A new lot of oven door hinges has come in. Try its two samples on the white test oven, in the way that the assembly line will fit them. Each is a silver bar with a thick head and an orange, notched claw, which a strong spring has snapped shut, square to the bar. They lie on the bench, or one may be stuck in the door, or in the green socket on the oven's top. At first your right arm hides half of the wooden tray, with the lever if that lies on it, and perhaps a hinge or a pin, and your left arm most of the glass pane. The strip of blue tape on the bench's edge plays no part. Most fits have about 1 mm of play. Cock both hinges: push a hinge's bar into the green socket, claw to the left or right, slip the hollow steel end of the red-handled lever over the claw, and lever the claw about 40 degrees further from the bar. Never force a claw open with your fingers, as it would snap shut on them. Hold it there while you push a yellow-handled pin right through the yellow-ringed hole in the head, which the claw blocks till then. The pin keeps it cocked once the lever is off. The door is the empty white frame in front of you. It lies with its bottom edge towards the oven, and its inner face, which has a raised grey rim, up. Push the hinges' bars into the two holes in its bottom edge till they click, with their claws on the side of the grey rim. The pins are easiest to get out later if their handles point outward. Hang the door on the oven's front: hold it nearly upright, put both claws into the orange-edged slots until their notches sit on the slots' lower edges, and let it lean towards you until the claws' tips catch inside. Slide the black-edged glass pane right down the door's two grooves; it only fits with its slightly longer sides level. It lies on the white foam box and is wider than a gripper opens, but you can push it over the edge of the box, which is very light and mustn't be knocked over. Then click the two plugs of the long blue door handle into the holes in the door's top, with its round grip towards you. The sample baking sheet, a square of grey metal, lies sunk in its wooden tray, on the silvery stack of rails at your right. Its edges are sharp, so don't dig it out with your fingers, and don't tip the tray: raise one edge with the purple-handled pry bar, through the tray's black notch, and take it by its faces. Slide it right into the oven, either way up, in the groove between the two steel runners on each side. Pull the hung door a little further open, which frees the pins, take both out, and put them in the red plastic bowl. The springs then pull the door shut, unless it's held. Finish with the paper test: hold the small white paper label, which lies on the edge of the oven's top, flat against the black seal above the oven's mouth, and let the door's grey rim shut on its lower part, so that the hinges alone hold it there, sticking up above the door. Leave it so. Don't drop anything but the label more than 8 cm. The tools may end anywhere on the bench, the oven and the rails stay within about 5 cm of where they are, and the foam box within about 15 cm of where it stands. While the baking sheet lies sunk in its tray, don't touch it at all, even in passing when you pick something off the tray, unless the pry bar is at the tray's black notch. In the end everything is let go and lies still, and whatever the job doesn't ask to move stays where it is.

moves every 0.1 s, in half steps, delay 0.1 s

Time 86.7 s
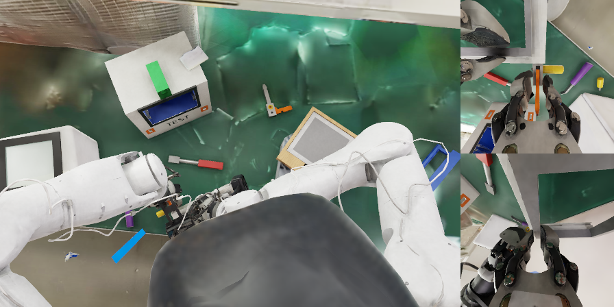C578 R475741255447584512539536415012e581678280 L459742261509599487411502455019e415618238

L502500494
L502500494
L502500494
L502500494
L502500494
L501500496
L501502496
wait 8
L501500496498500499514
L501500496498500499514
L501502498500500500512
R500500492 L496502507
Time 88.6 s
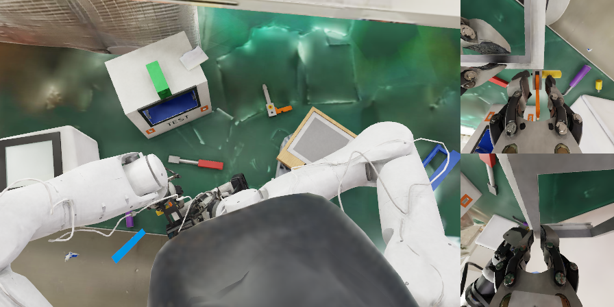C578 R475741256447584513538537415013e581678280 L459742260510598486411502454031e415617238

R500500492 L498500506
R500500492 L498500506
R500500492 L498500506
R500500494 L496496505
R499500496 L497492503
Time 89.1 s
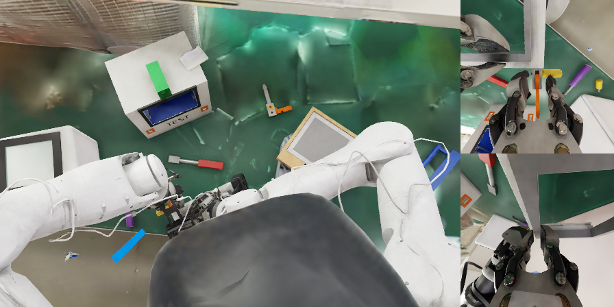C578 R475741256447584512538537415012e581678280 L459742260510599486411502454032e415617238

R501502496 L492464506
R502504499 L485438508
R502504499499500498490 L483428514
R499512504491500495490 L481434509502490499500
R497518510485500493490 L478442504503480497500
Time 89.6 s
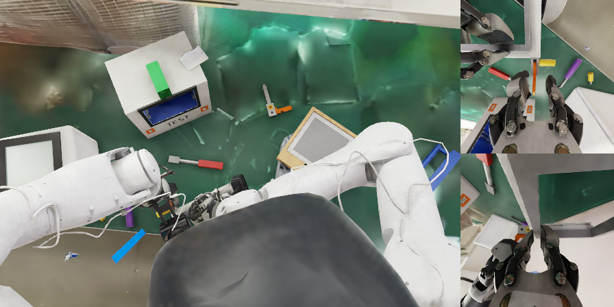C578 R475742255448585510539534415012e581678280 L457732260510598486412502453032e413610234

R492528520476500491490 L478468497504470495500e476472463
R491536522469500486490 L479490494504464495500e474486467
R489538530469502486490 L476502489503462497500
R489536528469502486490 L478502489504460495500
R493530523480502492508 L481502488502460492500
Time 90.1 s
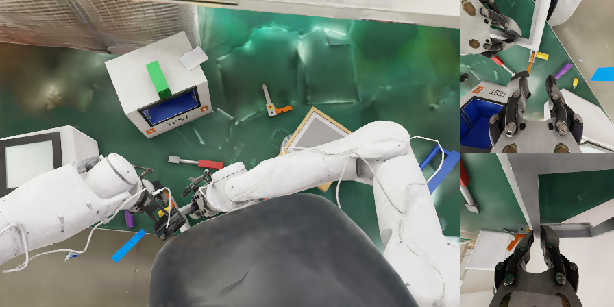C578 R474751258458590485543504410012e578678280 L451727259518598493432507427032e405606224

R493522517492502498500 L481504488500460492500
R497510503496502499520 L480504490500460494500
R501506498499502498520 L480506490502460494500
R508498502501500498513 L480506492502460492500
R511492503 L480506492500460492500
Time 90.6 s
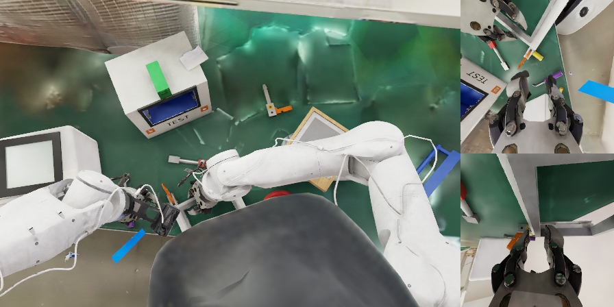C578 R473753260459589482542501409030e576678281 L447728256524597501459511409032e397608215

R525470516501498498500e527492502 L481506494500464494500
R536452526503494497500e538482507 L483504495499468496500
R532454526504496499500 L487504496499474496500
R533476541511486499500 L484504497501472496500
R543494557515476498500 L482506497502466494500
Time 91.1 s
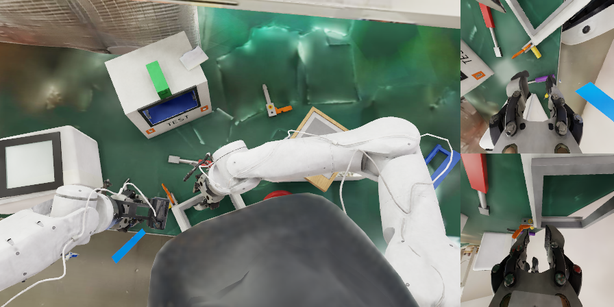C578 R478744264460590482547504412031e582675282 L442730255528596508488512401032e392611207

R535502550513482498500 L487504496501476496500
R535510550513482498507 L487504496501476496500
R540514554517474499507 L484506497502468494500e482522461
R537514551514484496500 L484506497499476496500e485520466
R538516547511484497500 L489504497499476496500
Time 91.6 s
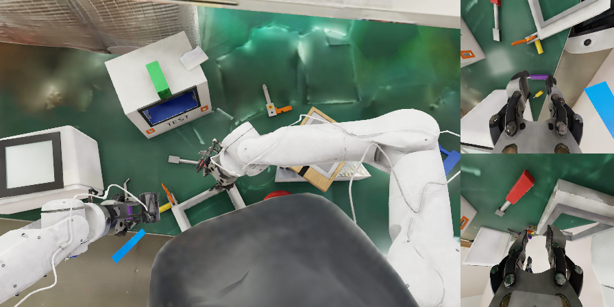C578 R487744277464592487565515425037e588669284 L438732253529594516514512402032e388615198

R543520553515476498500 L485504500501470496500
R541522550514484496500 L487506496501474496500
R541522546511482497505 L487506494501476496500
R545526551513476498505 L485506495502470494500
R545526553512482495500e512468510 L487506494499474496500
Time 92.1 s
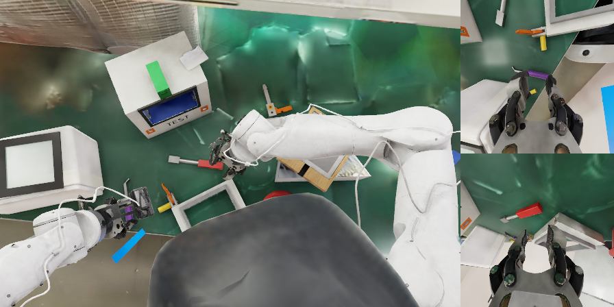C578 R494748287465593491578523441040e591666284 L435733253527593523536513407032e386618192

R544522549510482495500e506460514 L485506493499476496500
R549520559514476494500 L485506495501472496500
R550520555512480493500 L485508493501474496500
R549516552511480493500 L488506492502474494500e495522461
R554512558511476491500e493452517 L483506493502470494500e496524457
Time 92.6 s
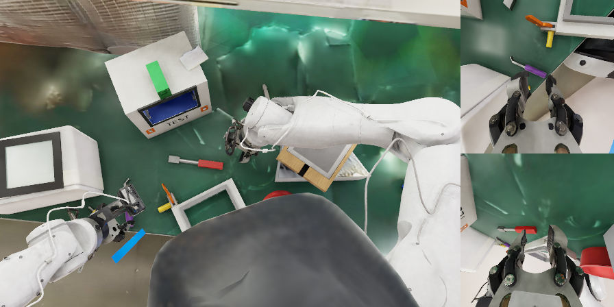C578 R504752299469595494588526461042e593659287 L431735252525592530556511418032e385621185

R548508554509480490500e490448518 L487506494501472496500
R550502557510480488500 L487506494501472496500
R549498559510476488500 L485506493502470494500
R543498553509480490500 L488506492502476494500
R543496553508480488500 L488506492502474494500
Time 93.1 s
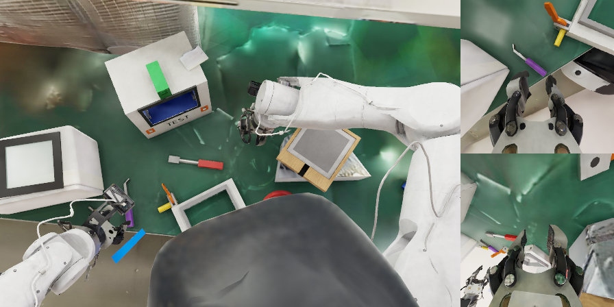C578 R515753311477597495596522483042e591649290 L427736250520591537575510435032e384626177

R548494554509474484500e473454513 L484506491502466494500
R538492547510482488500e476460510 L488506492501476496500
R540490548510480486500 L490506493499476496500
R548492554510472482500 L483506493502466494500
R536492546508482488500 L489504495502476494500e503514476
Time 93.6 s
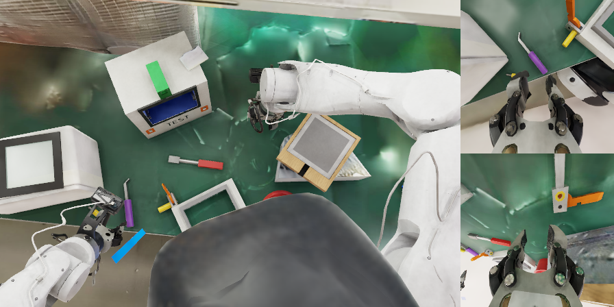C578 R524751322489599498599512506042e586641292 L424738249513590542590507456032e385628172

R537492544508482488500 L490506493502476494500
R546492549507472483500 L483506493502466494500
R533492541508484488500 L483510488500460494500
R515496521504498495500 L482510490500460494500
R507502504 L483510493502462494500
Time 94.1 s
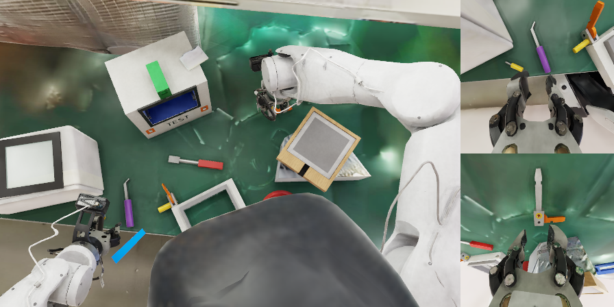C578 R531749332499600503597501524042e581636293 L419740246504589545599502488032e385631168

R505502504 L483510495502462494500
R506502502 L485512495499462496500
R506502502 L486512498499462496500
R505502504 L487512500499462496500
R503500503 L485514502499462498500
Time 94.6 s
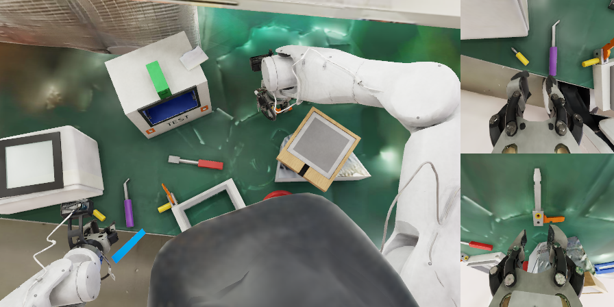C578 R532749332499600503597501524042e581636293 L415743245493589545598497521032e385632172

L484516504498462499500
L486516506496462499500
L487516509498464499500
L486516512500464500500e501530532
L488518511498464501500
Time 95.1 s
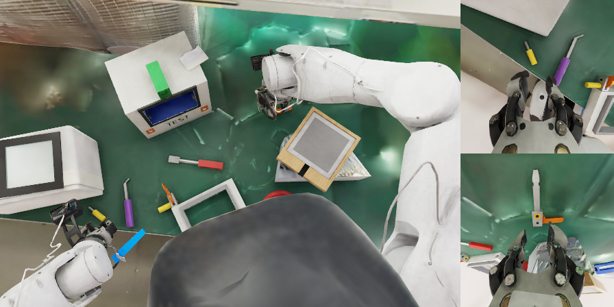C578 R532749332499600503597500523042e581636293 L411747246478590537582497557032e384636181

L490516512498470501500
L494512513499478502500
L496506507499488502500
L498506508499490502500
L494508507499484502500
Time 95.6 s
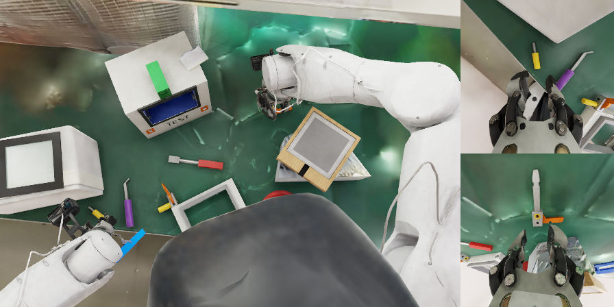C578 R532749332499600503597500523042e581636293 L409750247470590531571499571032e385641186

L493508508501482502500
L493508508499484502500e504502535
L496506507499488502500e504494537
L494498513501494502500
L498498508
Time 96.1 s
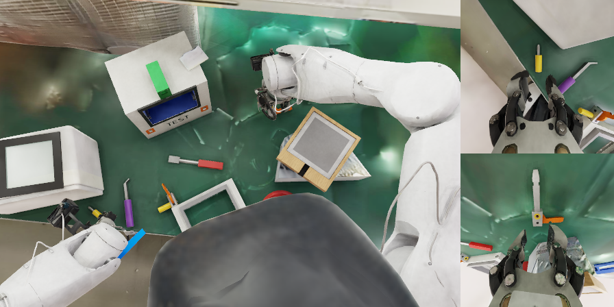C578 R532749332499600503597500523042e581636293 L408752248465590526560500580032e386642192

L499498504
L499498504
L499498504
L499498504
hold
hold
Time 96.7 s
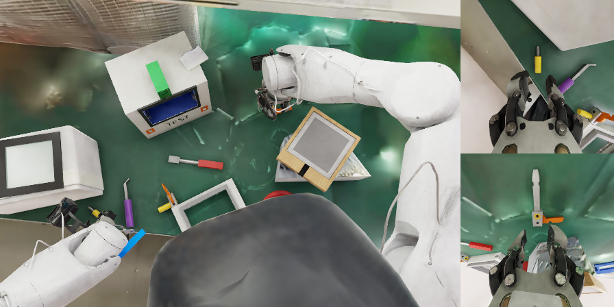C578 R532749332499600503597500523042e581636293 L408752249465590526560500580032e386642193

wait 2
R500516500 L497514503
R500530500 L492526506
R500534500 L491530503500502500500
R498522501 L494522500
R498518501 L494518498e505494525
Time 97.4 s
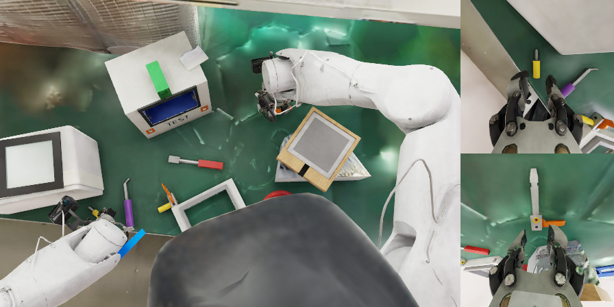C578 R533754332499600502597500523042e580639293 L406756251465590527560499580032e386644195

R495516503 L496516501e506492529
R496516501 L491512503
R496512501 L493510502
R496512501 L496512501
R495512503 L496514499
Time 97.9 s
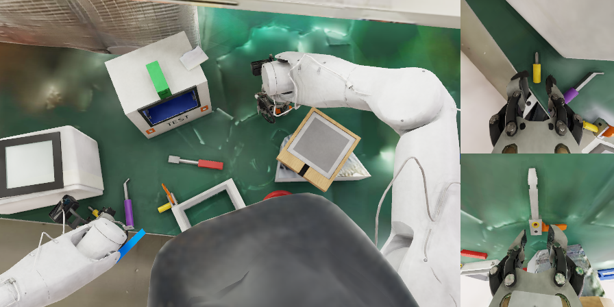C578 R533757332499600502597500523042e578642293 L405759251465590527560499580032e387643199

R495512503 L496512499e504496520
R496506501502500501460 L499508498498502501469e503494518
R496502501502500501460 L498500501499502502469
R496500499500498500471 L496500499499500502481
R498500501500500500478 L499500498500500500487
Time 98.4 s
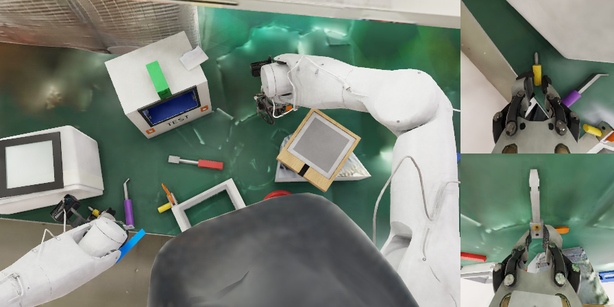C578 R532759332499600503597500523023e578643293 L405761252465590527561500579014e388643202

R498500501500500500478 L499500498500500500487
R498500501500500500478 L499500498500500500487
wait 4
R488460490499498502490
R477420480499496502490
R457402470501492504490
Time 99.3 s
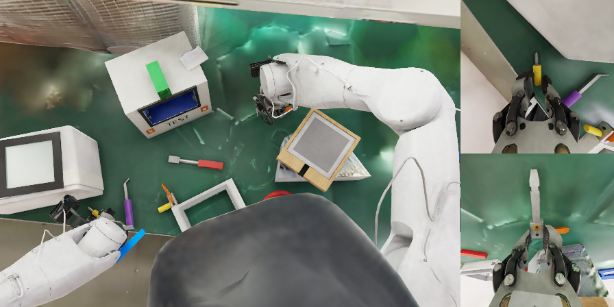C578 R530752330500600502597500524023e579639293 L405761251465590527561500579014e388643201

R443408460500490506490
R438414450498490506490e512460495
R439414452501492504490e506464495
R435414453501492504490
R435414453499492504490
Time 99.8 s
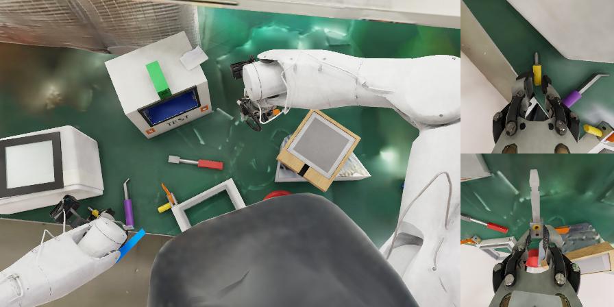C578 R518733319496600501595503530023e580628293 L405761251465590527561500579014e388643201

R430416454497490503490
R430418456497488503490
R425420459498486501490
R422424462498488499490
R417428465500492500490
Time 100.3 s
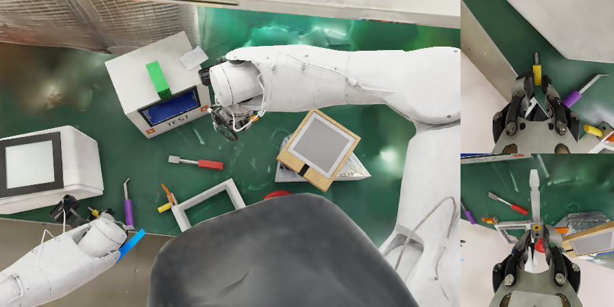C578 R500714307495600497592506539023e572618291 L405761251465590527561500579014e388643201

R414430466502494499490
R412434465505498497490e418454473
R410436467509502497490e412452465
R437454487509502497490
R460474501506500500490
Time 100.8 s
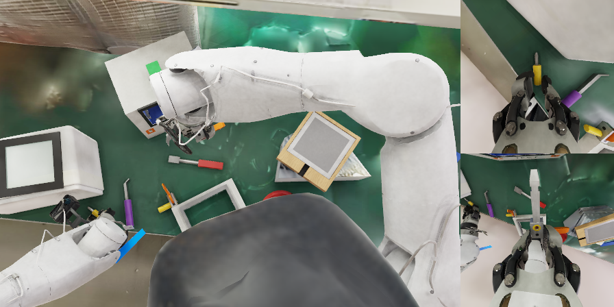C578 R478697298498600500591502541023e553608286 L405761251465590527561500579014e388643201

R477486508
R482488505502502499490e470472476
R486488506e469466472
R490488512505502497490
R491490510
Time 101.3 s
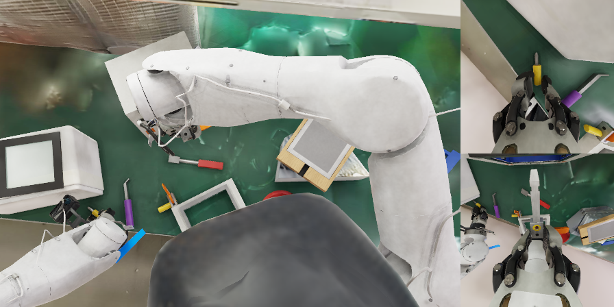C578 R474695298498600501591501540023e546604281 L405761251465590527561500579014e388643201

R488492505
R488492505e476478474
R493494504e482478478
R501494511507500498490
R502498507
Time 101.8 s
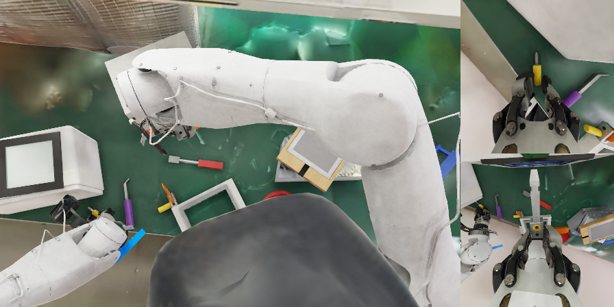C578 R471693298499600501592500540023e542601278 L405761251465590527561500579014e388643201

R501498502
hold
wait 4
R498500508
R496502513
R492502519
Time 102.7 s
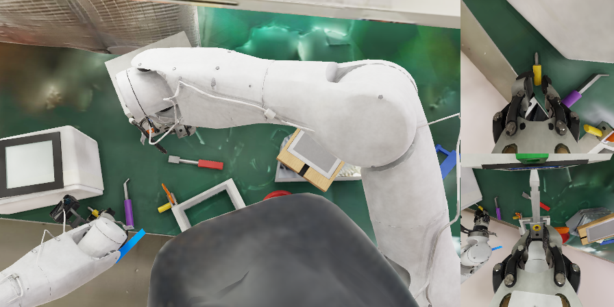C578 R471693300499600503592499540023e541601277 L405761251465590527561500579014e388643201

R490502518e481500488
R489500524e477502487
R488498532
R485500537
R485502535
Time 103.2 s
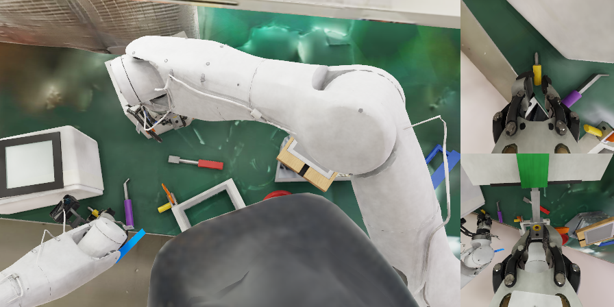C578 R468693306499600503592499540023e536603276 L405761251465590527561500579014e388643201

R486502531
R490502526
R492502520
R493502517
R493502515
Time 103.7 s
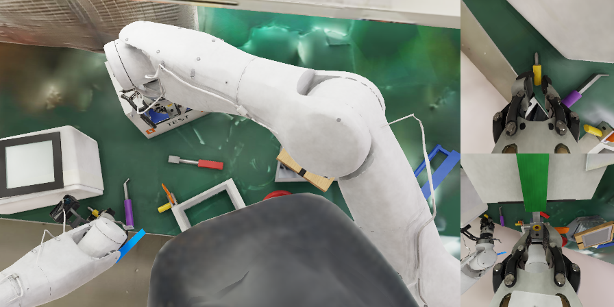C578 R466693312499600503592500540023e533607275 L405761251465590527561500579014e388643201

R495502515
R495502515
R496502513
R498502508
hold
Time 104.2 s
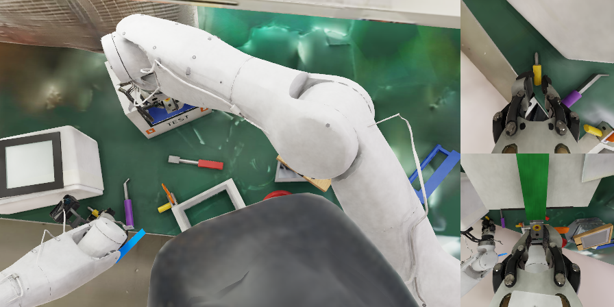C578 R464693315499600503592500540023e530610275 L405761251465590527561500579014e388643201

hold
hold
R499500502498500499518
R499500502498500499518
R500502500500500500516
hold
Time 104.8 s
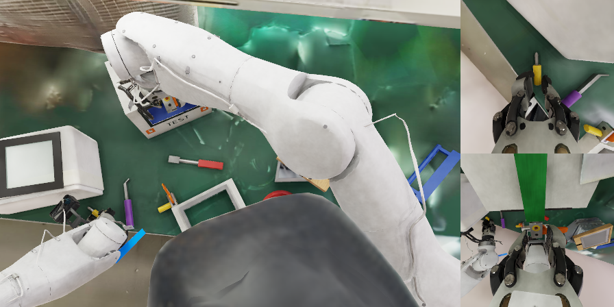C578 R464693315500600503592499540038e530610275 L405761251465590527561500579014e388643201

hold
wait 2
R500496500
R500494500
R507478485500494500500
R516460469498486499500
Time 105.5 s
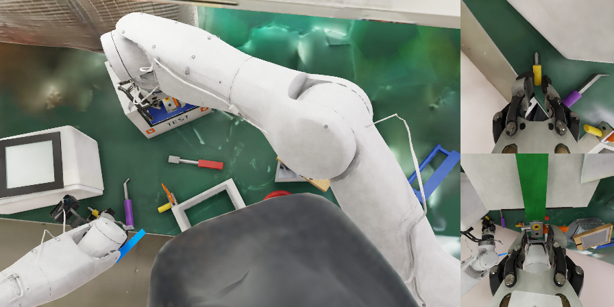C578 R465692314500600502591499541040e531609275 L405761251465590527561500579014e388643201

R523478451499478498500
R530508442497474495500
R531524438495474494500e536486513
R524534447497474495500e528502519
R519546445495472494500
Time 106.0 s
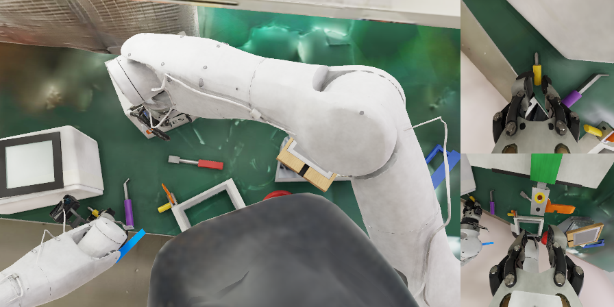C578 R471691303502600501582498558040e537602275 L405761251465590527561500579014e388643201

R518550447494474492500
R517554459494476492500
R515562465496474493500
R517566465497476491500
R519568472497476491500e490546518
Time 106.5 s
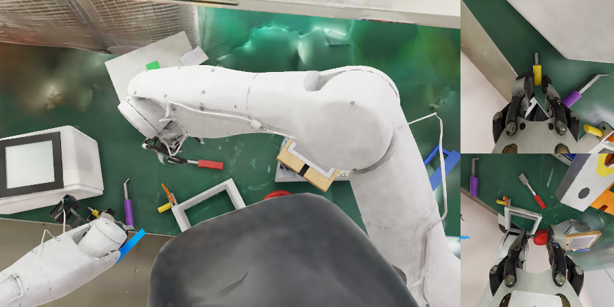C578 R474704293508600498567496575040e537605277 L405761251465590527561500579014e388643201

R519572479495476490500e491554522
R518576476492476491500
R510548486495486494500
R514548494495486494500
R518560501495480494500
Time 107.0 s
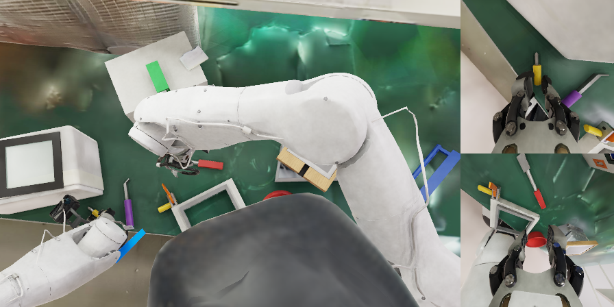C578 R478720289515599497550495586040e534616280 L405761251465590527561500579014e388643201

R526576497494476492500e493560515
R516550496497484495500e500548515
R512550493495486496500
R513562500493480496500
R519570499493478494500
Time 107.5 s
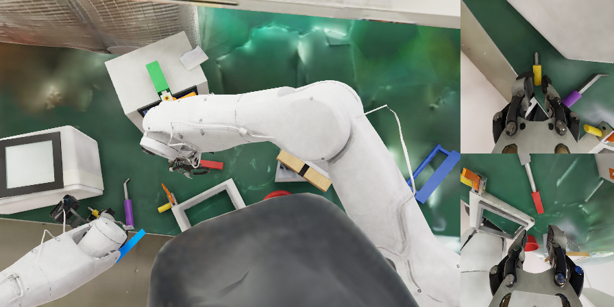C578 R482735289520598496533497594040e533626282 L405761251465590527561500579014e388643201

R513548498497486495500
R509538498497488495500e501542504
R506538502497486497500e503546505
R506538495494490498500
R506530495496492499500
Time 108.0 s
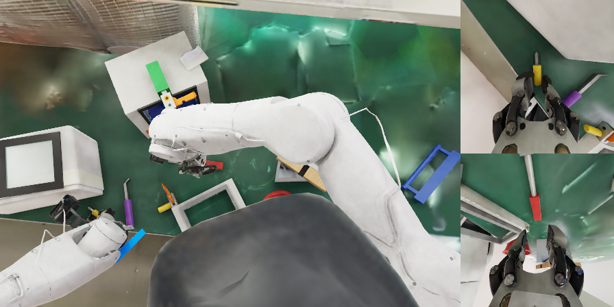C578 R484744290523597497522498597040e531635282 L405761251465590527561500579014e388643201

R506524500499492498500
R504520499499492498500
R502518499499494498500
R504518499e506522502
R505516497498494499500e507524504
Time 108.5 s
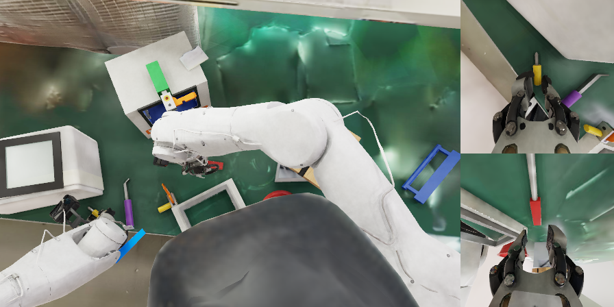C578 R486749291525597497516499599040e531640282 L405761251465590527561500579014e388643201

R504516495
R501510496
R501506498
hold
hold
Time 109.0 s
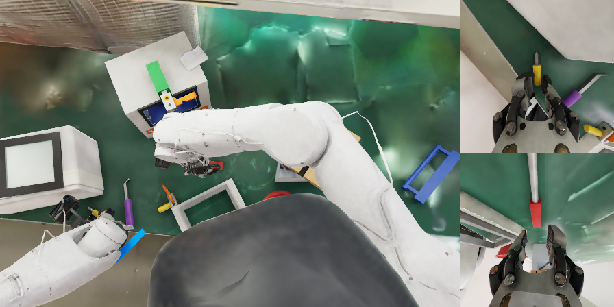C578 R486751290525597496515500599040e531643282 L405761251465590527561500579014e388643201

hold
R502518499
R504530499
R506532495
R503522497501498498500
R503516497
R503514497e506520500
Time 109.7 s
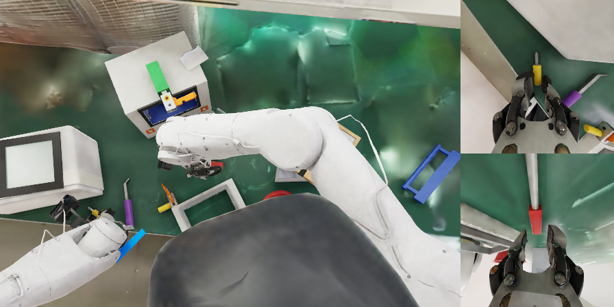C578 R487757290525597497514500599040e531646281 L405761251465590527561500579014e388643201

R504516499e510522503
R504516495
R503514497
R502514499
R502508501
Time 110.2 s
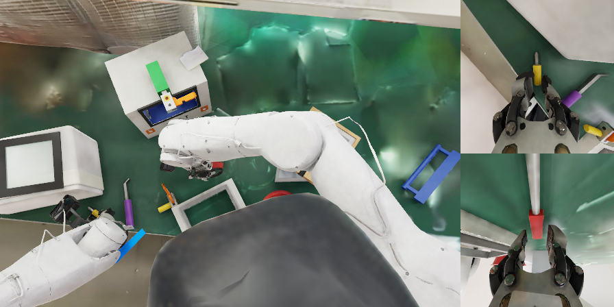C578 R488761290525597497514500599040e531650281 L405761251465590527561500579014e388643201

R501504498500500500460
R500500500500500500460
R501500498500500500473
R501500498500500500479
R501500498500500500479
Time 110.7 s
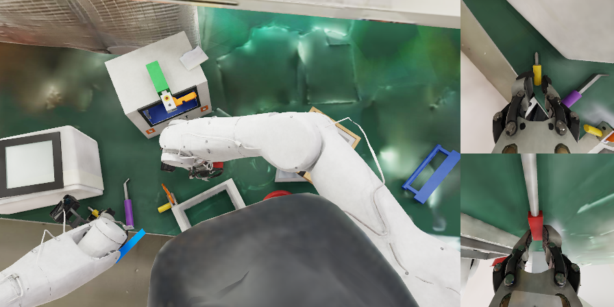C578 R488761290525597497514500599021e532649282 L405761251465590527561500579014e388642201

R500500500500500500479
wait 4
R510458507500496500490 L516468503502496499490
R518416516502492501490 L529434507506492495490
R526412533505486504490 L551442517511488491490
R533430537507482504490 L563466521514484489490
R539442537508482502490 L574482518514484488490
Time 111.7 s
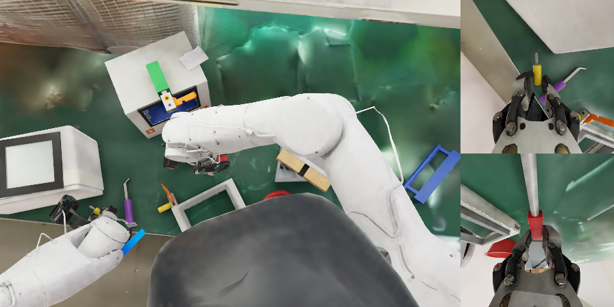C578 R493747294524597501505498600021e538638286 L413751253466590529552492585014e387641199

R525462526504490501490e533468514 L551490511509492492490
R524462526502488501490e536472513 L549490511507492492490
R527452529501482502490 L561486514509486490490
R530440538503482503490 L576482519514484488490
R519458527501490502490 L551488511509490490490
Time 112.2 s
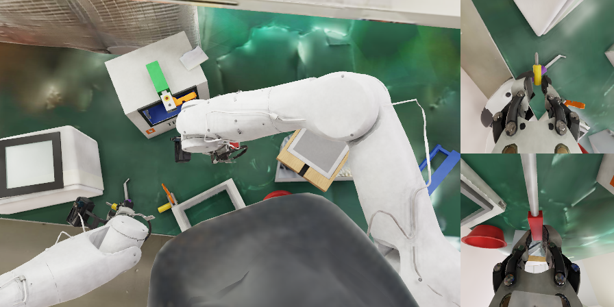C578 R500737300523597506492496600021e547628289 L425748257469589533542481589014e389645203

R521462527501490502490 L549488511507490492490
R529454534499484502490 L556482517509486490490
R534444546501484502490 L573480522513486485490
R520462531502492501490 L548488512507492490490
R522464532502492501490 L547486512505492489490
